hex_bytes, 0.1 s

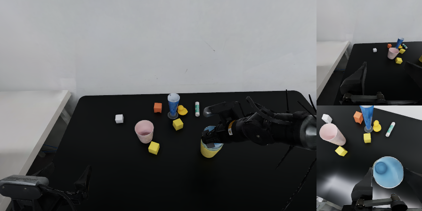R 176 495 289, -16 90 41, 94 1 34, 75. L -249 424 153, 9 35 93, 100 -2 -9, 100. Camera 629, -3 75 66, 100 4 0

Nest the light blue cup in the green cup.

7F780280E800800800507800800800800800800000
